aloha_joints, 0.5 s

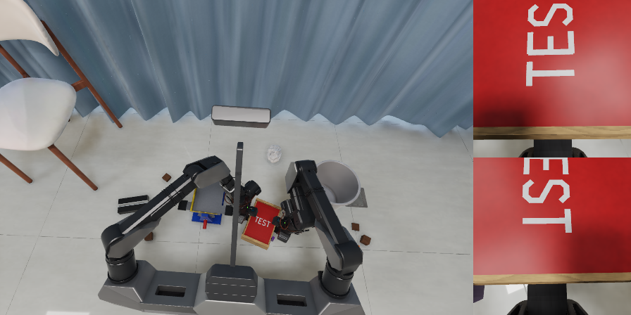R joints 20 151 -15 -86 -1 -54, 147 -210 155, 7 23 -97, 94 -33 -1, 24. L joints -50 153 -95 4 15 67, 202 -55 155, -9 -20 -98, -94 34 1, 24. Camera -122 -13 1284, 49 1 -87, 6 -100 2
[-0.873, 2.665, -1.660, 0.066, 0.255, 1.173, 0.25, 0.354, 2.633, -0.270, -1.508, -0.009, -0.944, 0.26]

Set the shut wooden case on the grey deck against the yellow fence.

[-0.794, 2.458, -1.381, -0.037, 0.227, 1.195, 0.00, 0.511, 2.375, -0.425, -1.096, -0.108, -0.884, 0.00]
